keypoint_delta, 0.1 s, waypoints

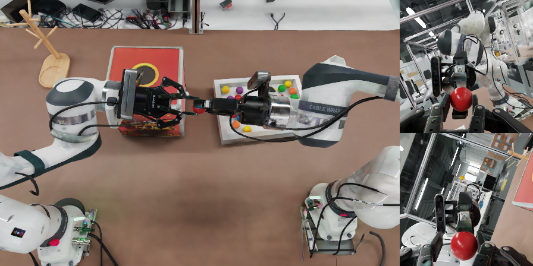R 4 539 300, -100 -2 8, 1 93 36, 51. L -6 547 302, 99 -1 -10, -10 36 -93, 33. Camera 1027, 2 92 38, 100 -2 0

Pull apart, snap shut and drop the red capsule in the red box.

R498506506500507504501500498 L497501503504489537497513475
